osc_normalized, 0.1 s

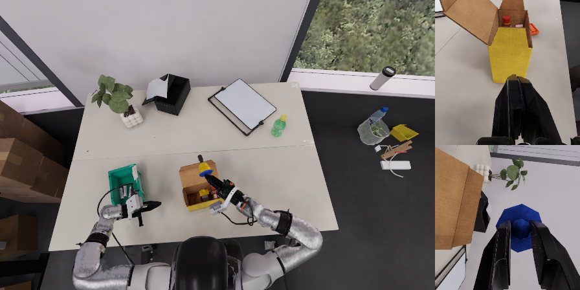R 294 -4 272, 61 78 -10, -3 15 99, 18. L 231 189 154, 26 -87 -42, -96 -29 1, 0. Camera 69 -32 1002, 43 -1 -90, -2 -100 0

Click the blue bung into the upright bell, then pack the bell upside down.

[-0.005, 0.022, -0.007, -0.015, 0.110, -0.005, 1.00, 0.000, 0.000, 0.000, 0.000, 0.000, 0.000, 1.00]
